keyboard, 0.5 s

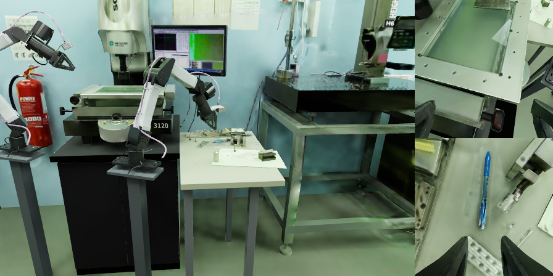R 33 420 1443, 41 90 16, 36 0 -93, 31. L -640 120 1386, 74 61 27, 36 -2 -93, 90. Camera 515, 0 32 95, 100 -1 0

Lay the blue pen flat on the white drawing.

R> d4 f12 w5 e3 x1 L> d11 r5 s9 i1 e3 l1
